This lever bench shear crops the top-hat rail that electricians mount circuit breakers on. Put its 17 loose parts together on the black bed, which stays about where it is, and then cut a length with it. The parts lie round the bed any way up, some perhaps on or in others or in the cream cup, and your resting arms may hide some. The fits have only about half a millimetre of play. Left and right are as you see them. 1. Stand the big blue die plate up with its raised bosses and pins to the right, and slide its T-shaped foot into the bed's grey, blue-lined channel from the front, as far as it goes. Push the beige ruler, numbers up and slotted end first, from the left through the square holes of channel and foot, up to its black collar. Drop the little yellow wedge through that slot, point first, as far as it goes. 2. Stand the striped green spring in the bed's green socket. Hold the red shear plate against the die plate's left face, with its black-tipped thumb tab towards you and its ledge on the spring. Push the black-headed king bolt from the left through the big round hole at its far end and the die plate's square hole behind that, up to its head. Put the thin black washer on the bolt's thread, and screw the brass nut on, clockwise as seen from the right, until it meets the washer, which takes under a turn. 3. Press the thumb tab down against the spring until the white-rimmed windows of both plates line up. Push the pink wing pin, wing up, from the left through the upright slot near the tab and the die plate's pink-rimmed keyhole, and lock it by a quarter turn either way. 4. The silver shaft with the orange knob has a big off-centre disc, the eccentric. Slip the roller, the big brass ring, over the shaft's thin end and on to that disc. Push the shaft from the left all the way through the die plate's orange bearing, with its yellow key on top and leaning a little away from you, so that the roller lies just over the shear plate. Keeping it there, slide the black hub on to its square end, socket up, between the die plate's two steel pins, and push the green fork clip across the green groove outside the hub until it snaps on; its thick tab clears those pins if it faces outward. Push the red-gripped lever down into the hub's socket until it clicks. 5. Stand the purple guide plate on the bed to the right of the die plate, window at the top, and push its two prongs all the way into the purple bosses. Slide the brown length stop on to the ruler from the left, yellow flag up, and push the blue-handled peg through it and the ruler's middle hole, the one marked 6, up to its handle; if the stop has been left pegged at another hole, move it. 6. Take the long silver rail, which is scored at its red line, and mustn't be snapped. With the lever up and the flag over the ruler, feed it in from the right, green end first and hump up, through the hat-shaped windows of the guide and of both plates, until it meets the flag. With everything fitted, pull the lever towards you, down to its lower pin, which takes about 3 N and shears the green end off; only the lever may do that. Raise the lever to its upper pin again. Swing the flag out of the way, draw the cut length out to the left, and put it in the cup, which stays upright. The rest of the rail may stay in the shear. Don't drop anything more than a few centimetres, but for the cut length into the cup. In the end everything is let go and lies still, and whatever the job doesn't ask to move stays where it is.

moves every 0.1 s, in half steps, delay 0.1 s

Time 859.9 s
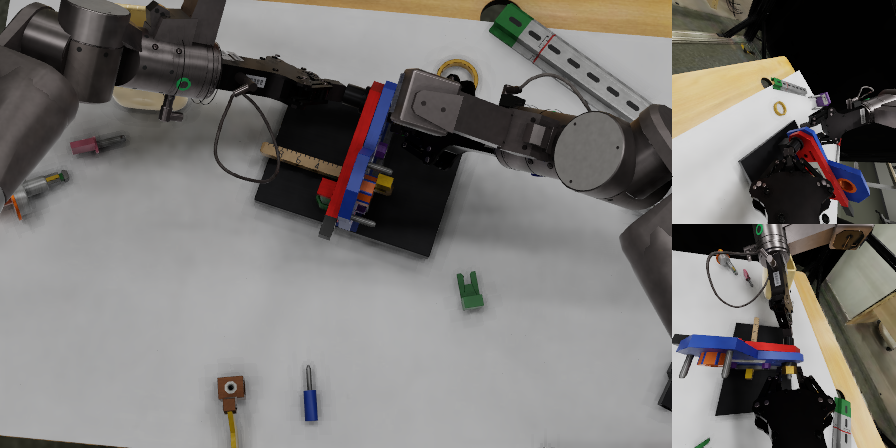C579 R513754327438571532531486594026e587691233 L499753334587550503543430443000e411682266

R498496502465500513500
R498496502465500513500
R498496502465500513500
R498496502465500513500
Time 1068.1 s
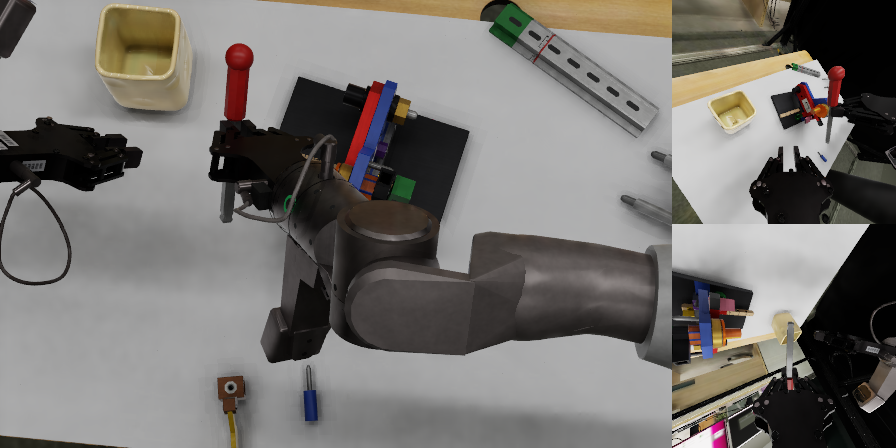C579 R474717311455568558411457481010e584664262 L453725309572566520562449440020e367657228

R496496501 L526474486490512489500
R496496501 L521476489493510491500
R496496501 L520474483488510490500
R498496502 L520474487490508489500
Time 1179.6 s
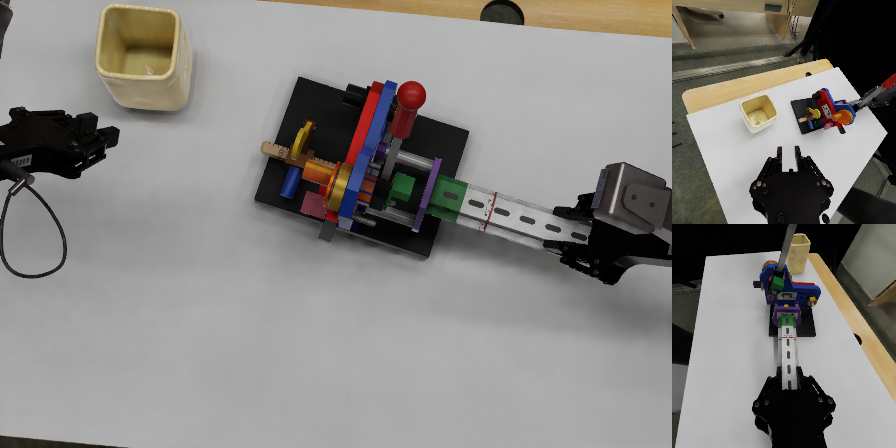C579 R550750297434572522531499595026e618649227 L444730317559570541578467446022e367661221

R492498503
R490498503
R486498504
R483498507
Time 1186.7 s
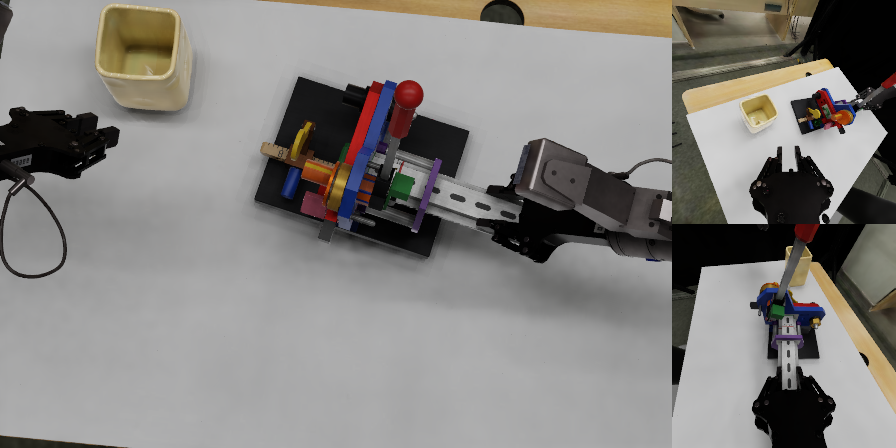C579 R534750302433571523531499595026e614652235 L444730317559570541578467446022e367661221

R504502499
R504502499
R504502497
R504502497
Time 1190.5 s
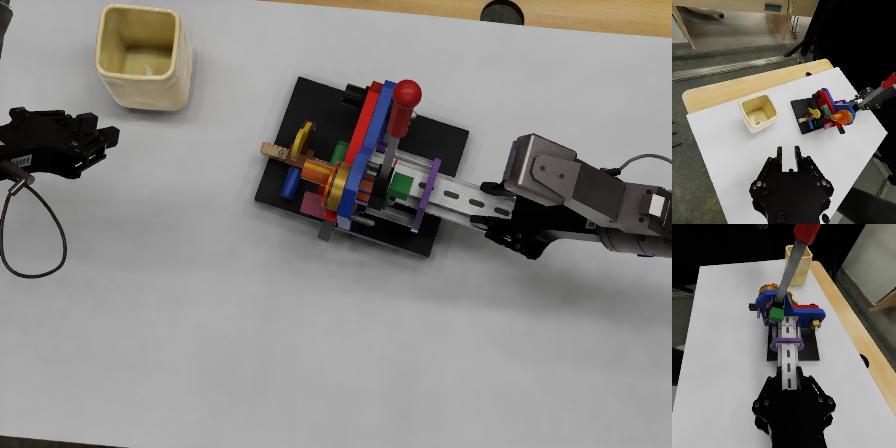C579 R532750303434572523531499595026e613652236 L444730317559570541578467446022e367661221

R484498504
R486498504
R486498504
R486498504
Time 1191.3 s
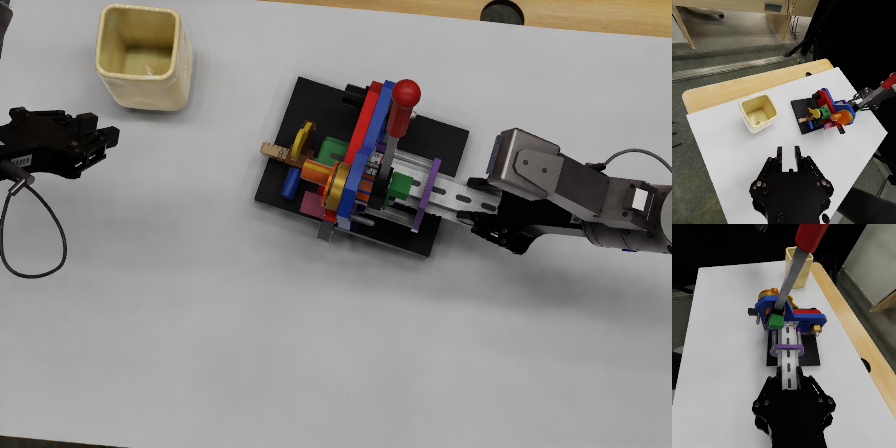C579 R529749304434572523531499595026e612653238 L444730317559570541578467446022e367661221

R484498502
R484498502
R484498504
R484498504
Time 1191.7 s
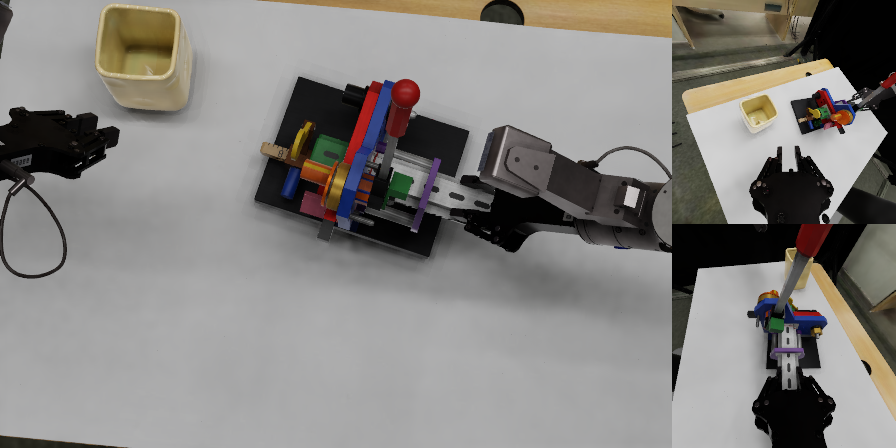C579 R527749304434572523531499595026e611653239 L444730317559570541578467446022e367661221

R486498502
R486498502
R486498504
R500500500
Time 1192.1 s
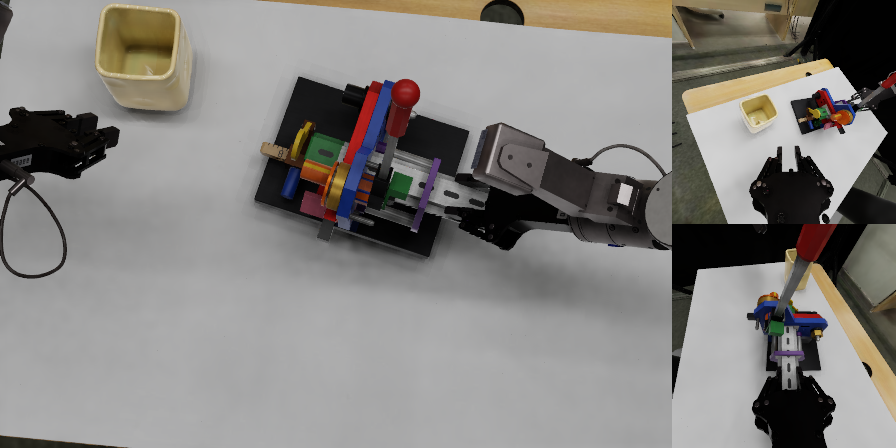C579 R526749305434572523531499595026e611654239 L444730317559570541578467446022e367661221

R500500500
hold
hold
hold
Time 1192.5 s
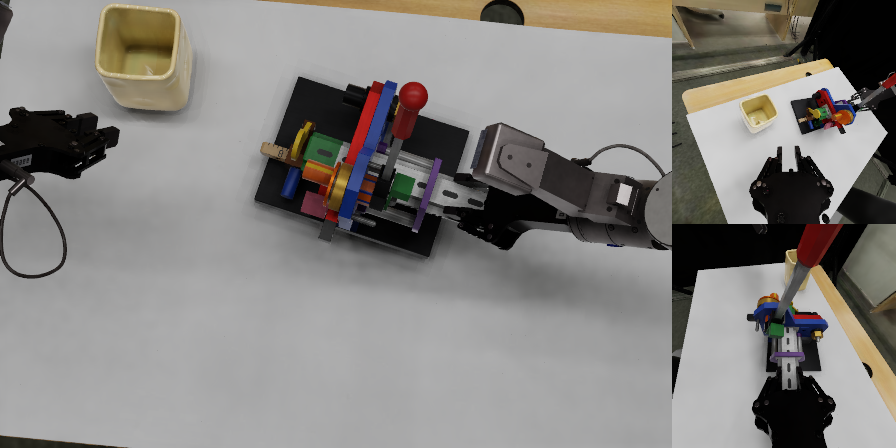C579 R526749305434571523531499595026e611654239 L444730317559570541578467446022e367661221

R498498500
R502498498
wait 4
R496498501
R494498503
R492500503
R490500503
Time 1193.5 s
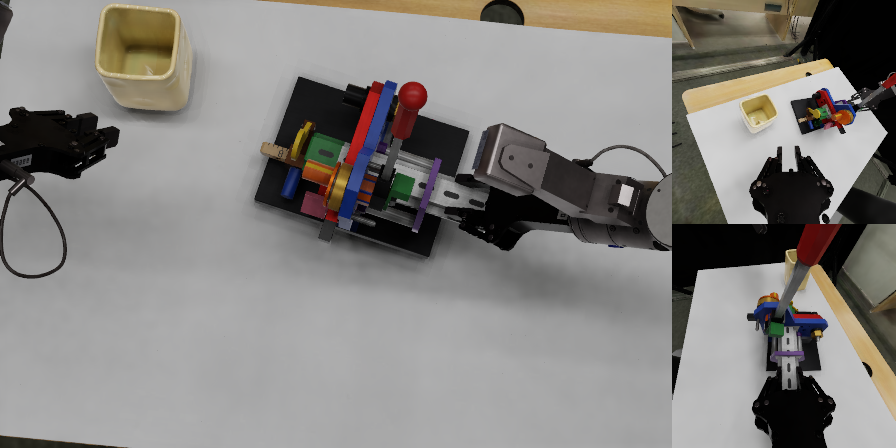C579 R526749305434571523531499595026e611654239 L444730317559570541578467446022e367661221

R490498503
R490498503
R492498503
R492498503
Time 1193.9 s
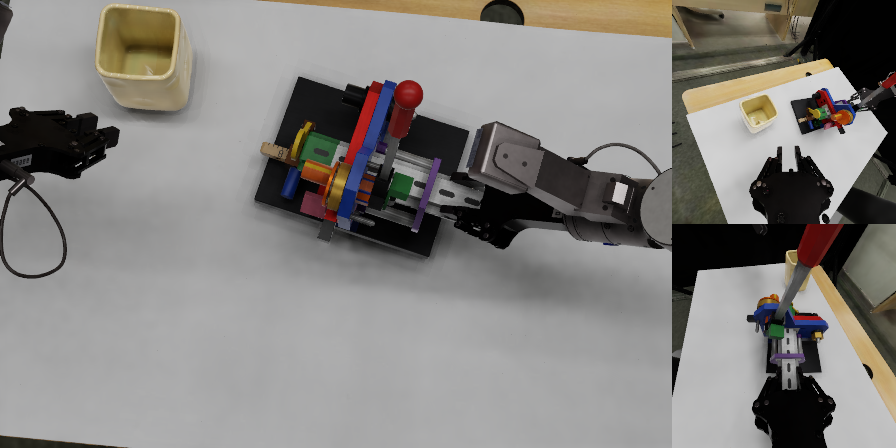C579 R525749305434572523531499595026e610654240 L444730317558570541578467446022e367661221

R490500503
R490498503
R492498503
R492498503
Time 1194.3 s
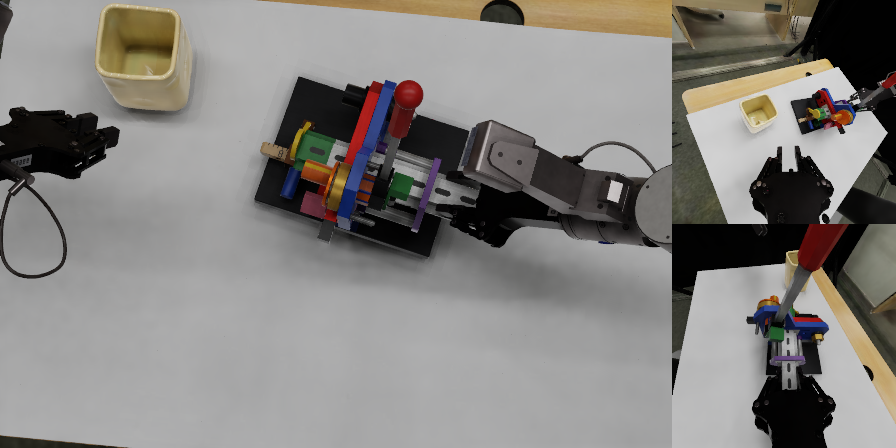C579 R524749305434572523531499595026e610654241 L444730317558570541578467446022e367661221

R490498503
R490498503
R500500500
hold
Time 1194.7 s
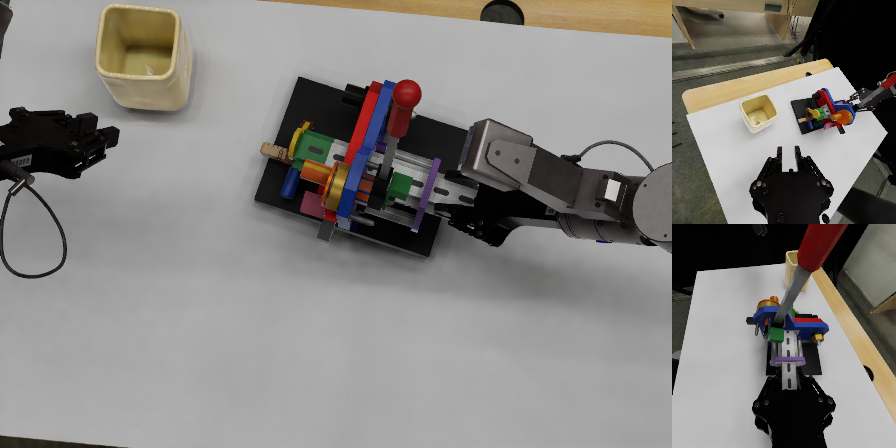C579 R524749305434572523531499595026e610654241 L444730317558570541578467446022e367661221

hold
hold
hold
R496500501
R494500503
R494500503
R500500500
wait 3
R500500500500500500514
R500500500500500500511
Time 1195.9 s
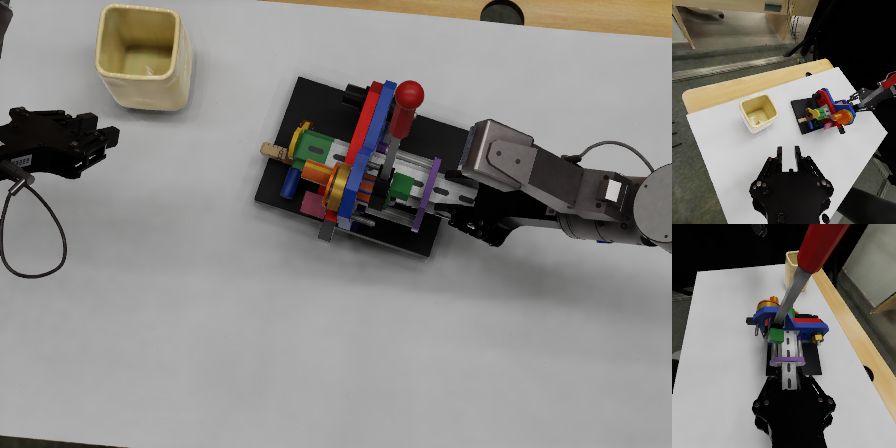C579 R524749305434571523531499595026e610654241 L444730317558570541578467446022e367661221

R500500500500500500509
hold
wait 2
R508492499
R516484496
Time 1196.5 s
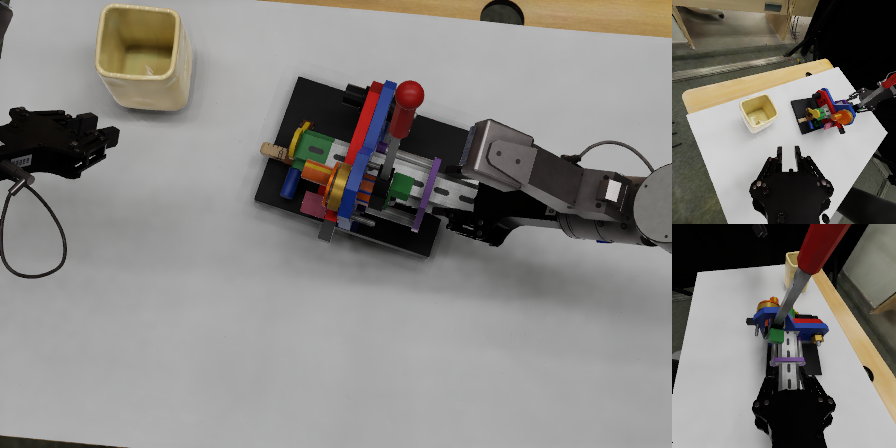C579 R524749305434571523531499595035e611653240 L444730317558570541578467446022e367661221

R525474494
R531468492
R529462494503502518500
R525458494503506534500
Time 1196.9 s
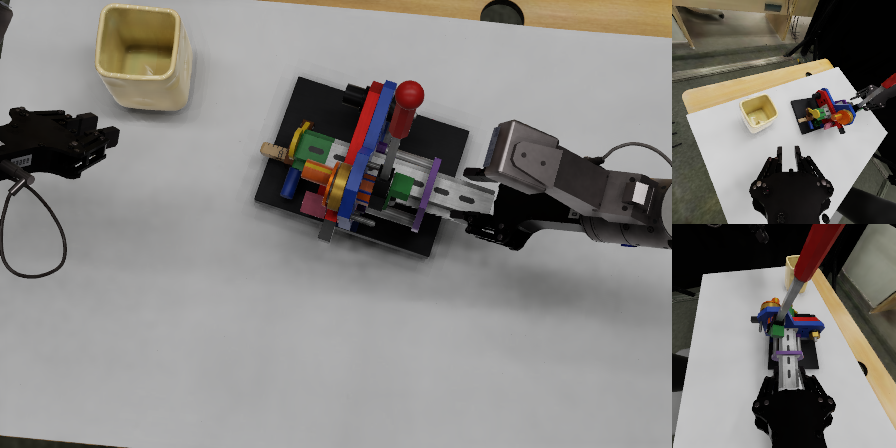C579 R528742303429567523531500595035e614651235 L444730317558570541578467446022e367661221

R528462496501508536500
R520458497501506536500
R510454503503506538500
R507454503503508538500
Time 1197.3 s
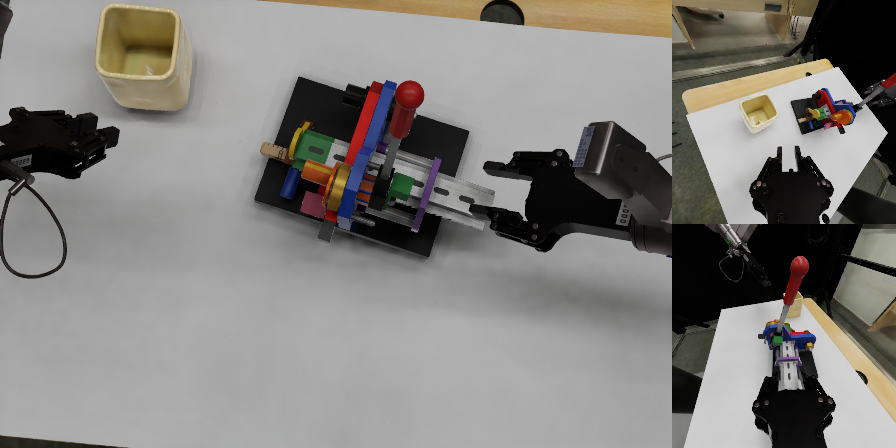C579 R530731303414543527534507594035e616652230 L444730317558570541578467446022e367661221

R500454502501506536500
R495454505501506536500
R487454508501506538500e492532497
R479456507501504538500e488538500
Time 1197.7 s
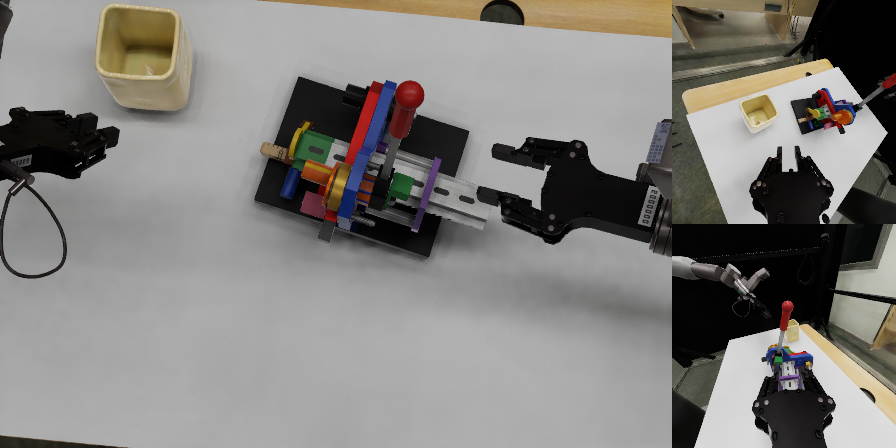C579 R529720304407517532535516592035e615656229 L444730317558570541578467446022e367661221

R475460510503504538500
R471462510503504538500
R467470511501504538500
R464474513501504538500
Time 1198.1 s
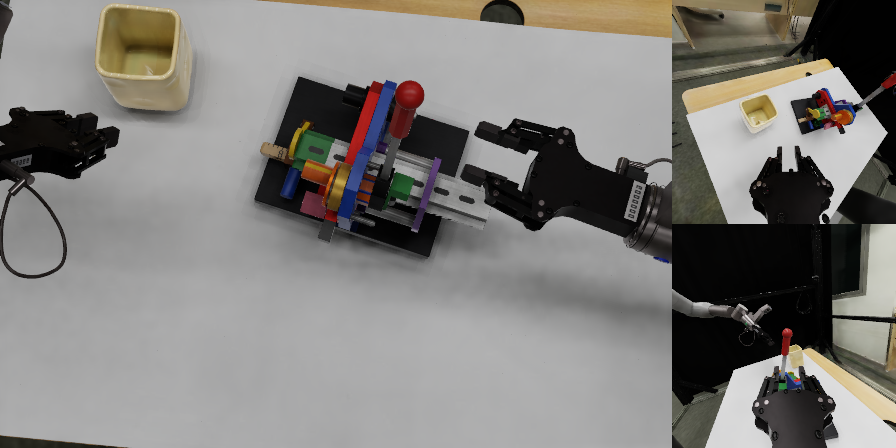C579 R524711307407489535532523592035e611664231 L444730317558570541578467446022e367661221

R469488510501504524500
R477496505500502512500
R485496506499500506500
R487494506501500506500
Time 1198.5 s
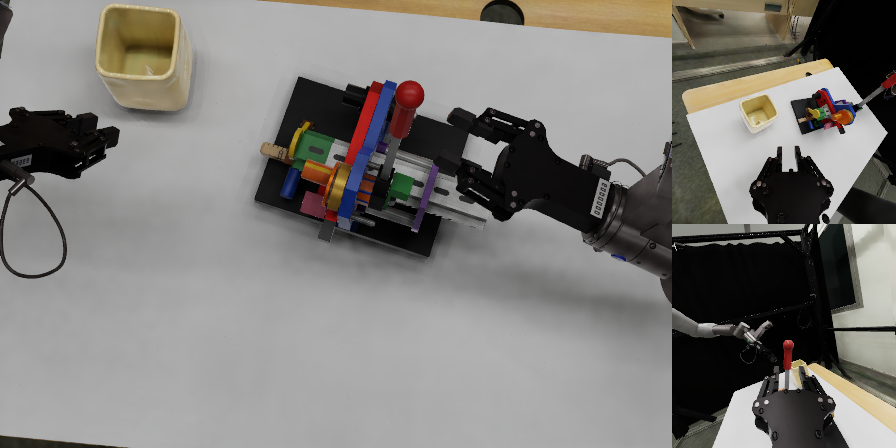C579 R519709308410478537531527591035e607670233 L444730317558570541578467446022e367661221

R487494508
R487496506501500506500
R491496505
R494498501
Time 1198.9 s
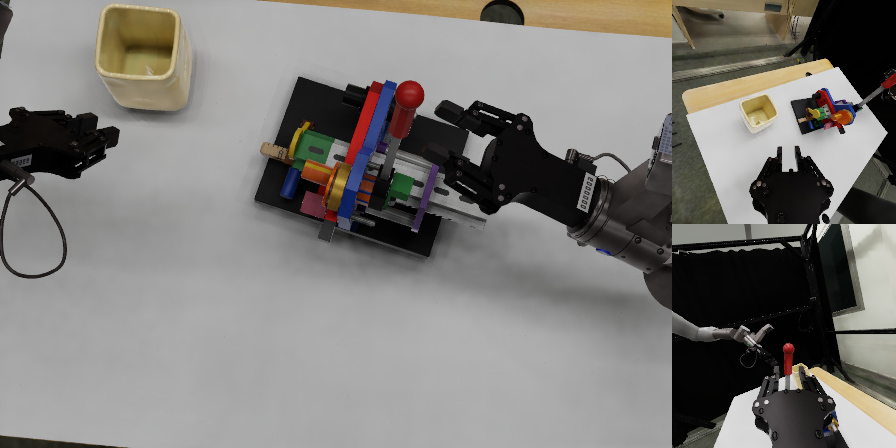C579 R517708310411475537530527591035e605672234 L444730317558570541578467446022e367661221

hold
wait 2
R489496506
R479494511
R477492509
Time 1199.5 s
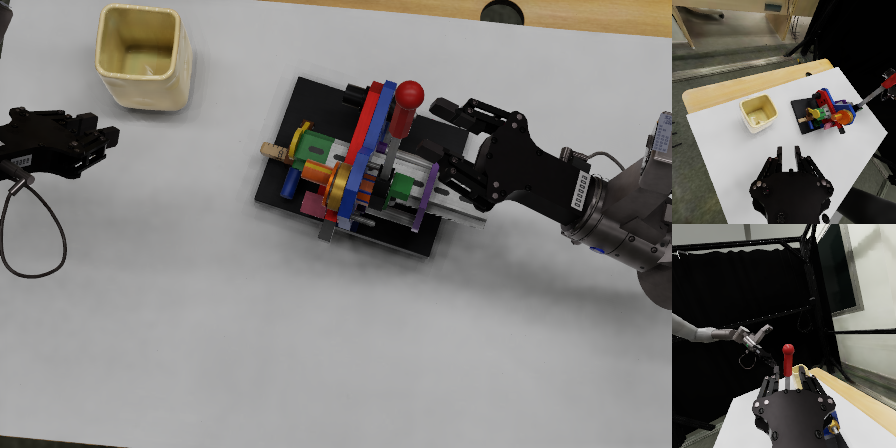C579 R515708311411475537530527591035e605672235 L444730317558570541578467446022e367661221

R481494507500500502500
R484496504
R484496504
R484496504
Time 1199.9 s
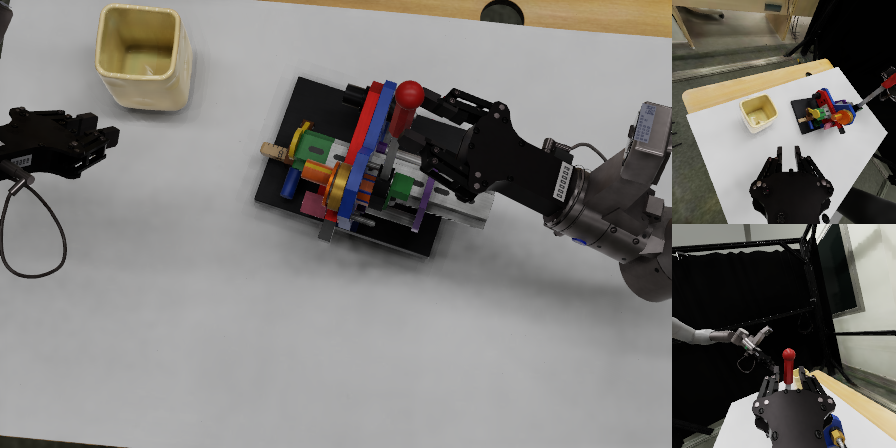C579 R512707312411474538531528591035e603673237 L444730317558570541578467446022e367661221

R486496504
R488498502500500500484
R490498499500500500484
R493498497500498500490
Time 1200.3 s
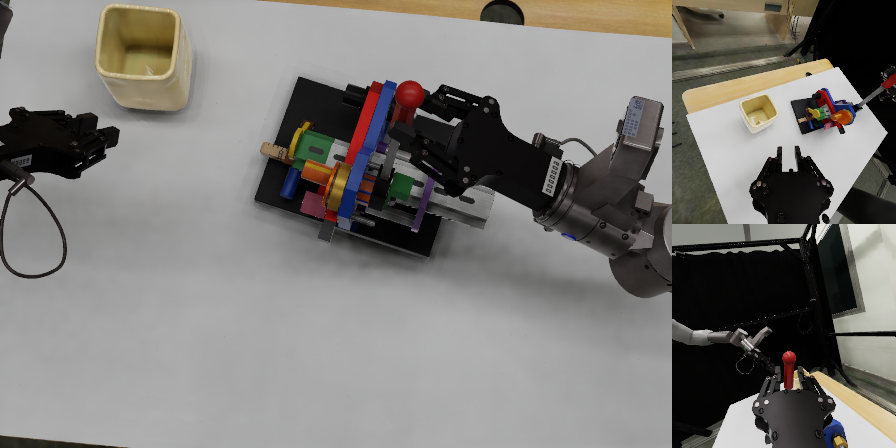C579 R509706313411474538531528591022e603673237 L444730317558570541578467446022e367661221

hold
hold
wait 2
R494498485514500496500
R490494469525502490500
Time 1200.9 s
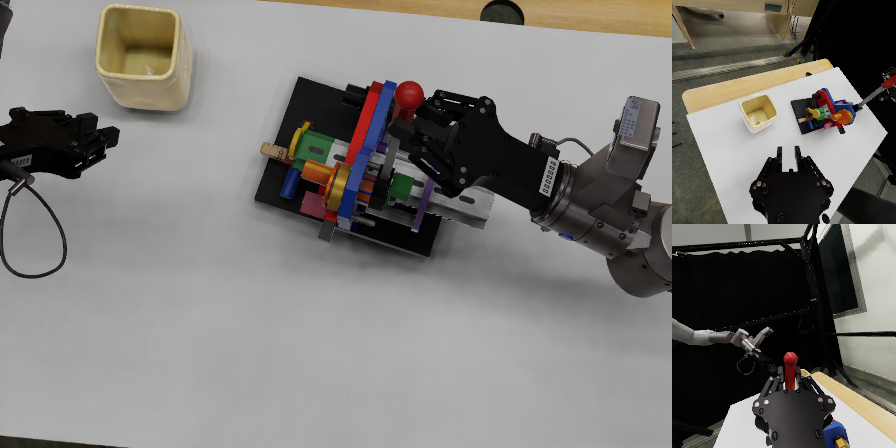C579 R509706311411473536530523592021e603673237 L444730317558570541578467446022e367661221

R486494462529502490500
R488494461529500490500
R491498463529500490500
R491500463529500492500e504518473
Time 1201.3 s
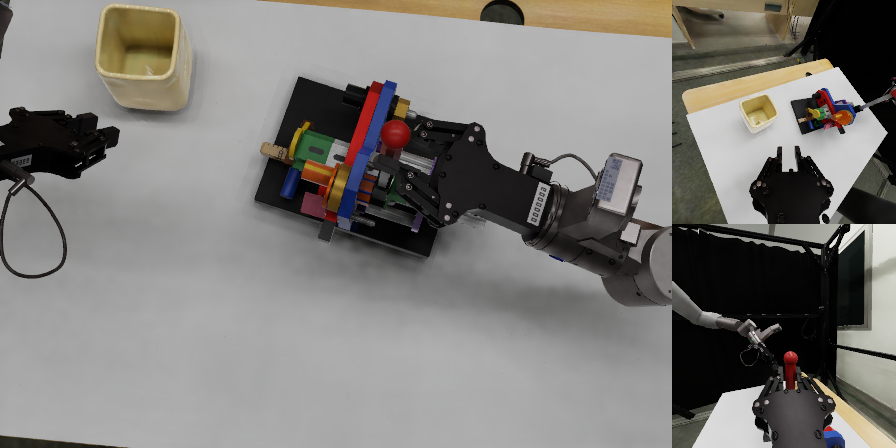C579 R506705303409473530532500595021e604673236 L444730317558570541578467446022e367661221

R491504463529502492500e503524465
R493504465529504492500
R491506463529502492500
R491508465529502492500
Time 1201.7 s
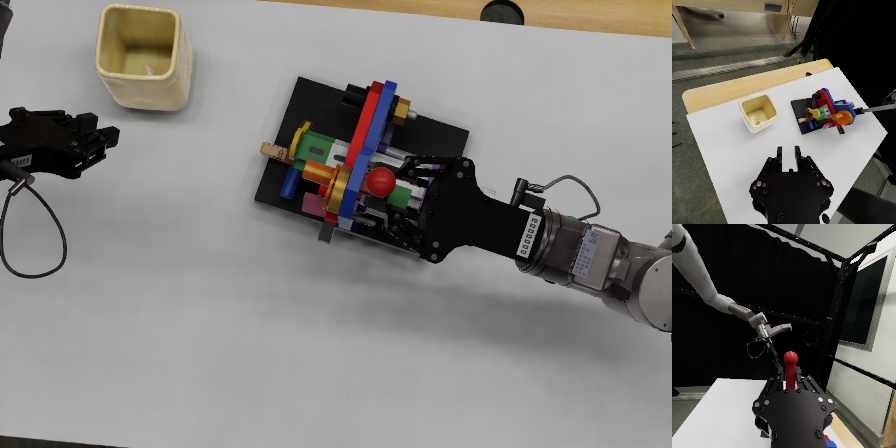C579 R503706295407474525531475592021e604676231 L444730317558570541578467446022e367661221

R491512463527500492500e496530460
R491514463527500492500e493534454
R491516465527502492500
R489520463529502492500
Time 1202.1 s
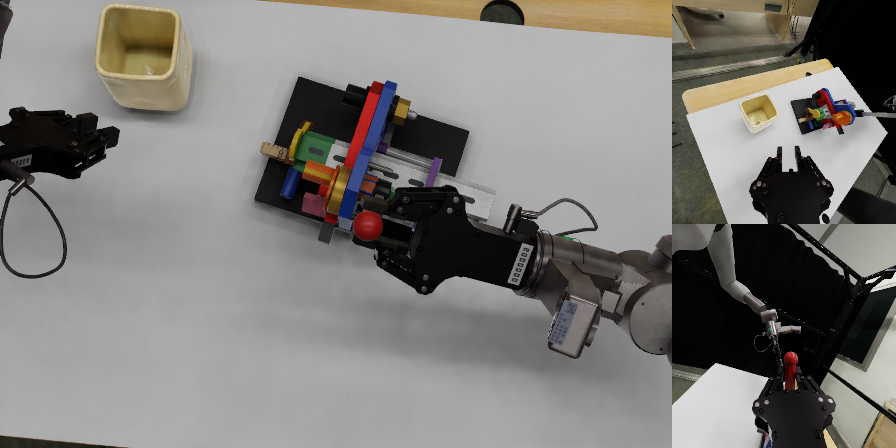C579 R501709288405476519529454584021e603681224 L444730317558570541578467446022e367661221

R489522463529502492500
R486526460527500490500
R486532458527498490500
R486534460527498490500
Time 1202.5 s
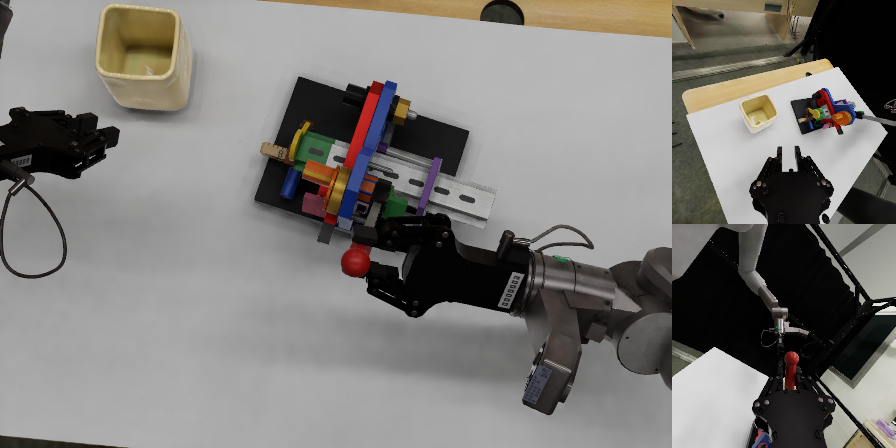C579 R498714281403480514524434571021e600687217 L444730317558570541578467446022e367661221

R492526475527502492500
R495526477529502492500
R496516488516502498500
R497514492512502498500
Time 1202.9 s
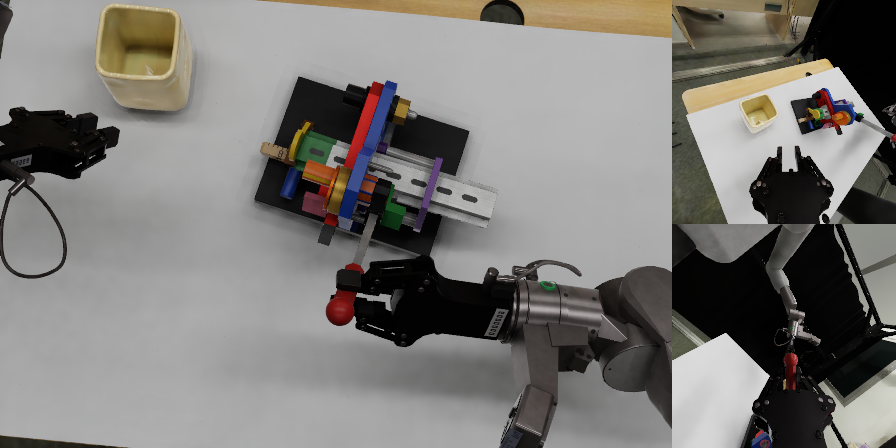C579 R496719276402483511520421558021e596691211 L444730317558570541578467446022e367661221

R496520488518502495500e500500498
R498518488518502495500e507494505
R501514490509500495500
R501508496508500497500
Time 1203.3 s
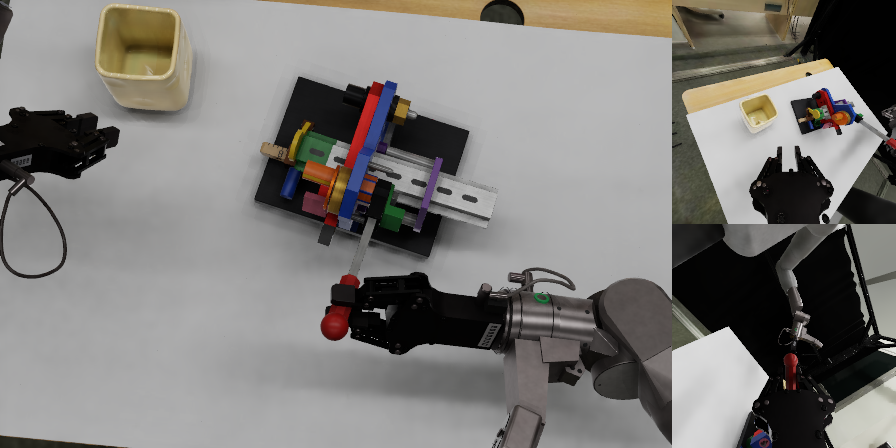C579 R496723274402485510518414548021e595692211 L444730317558570541578467446022e367661221

R499512494510500497500
R499512496510502497500e510488517
R499512496510502497500e515484522
R501516490511498494500
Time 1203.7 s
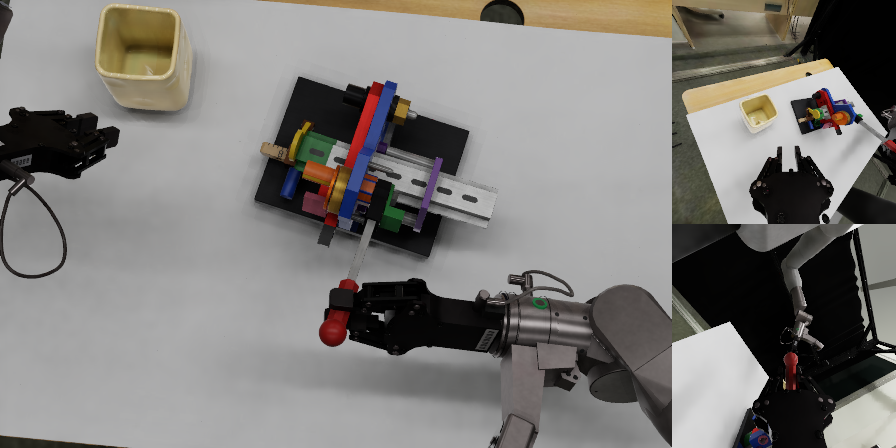C579 R495725273401487509516411542021e596692212 L444730317558570541578467446022e367661221

R499510494508498497500
R500506498
Re505494509
Re507492509
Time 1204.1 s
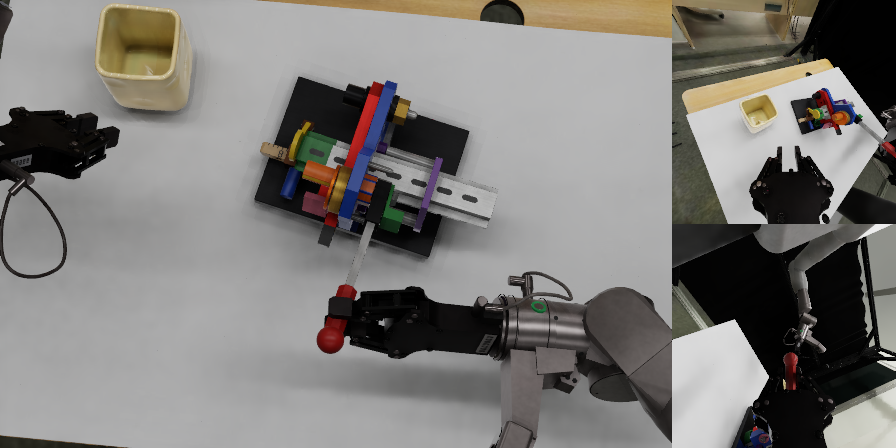C579 R495726272401488508514409539021e597691213 L444730317558570541578467446022e367661221

hold
hold
hold
hold
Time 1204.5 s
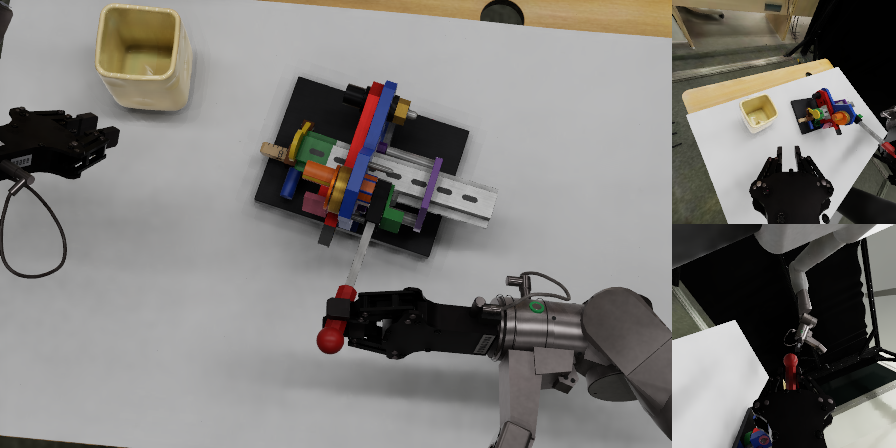C579 R495726272401488508514409539021e597690214 L444730317558570541578467446022e367661221

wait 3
R500504498506502499500
R499510496510502499500
R499512494508500497500
R497512496508500497500e506492513
R495512495510500497500e506492515
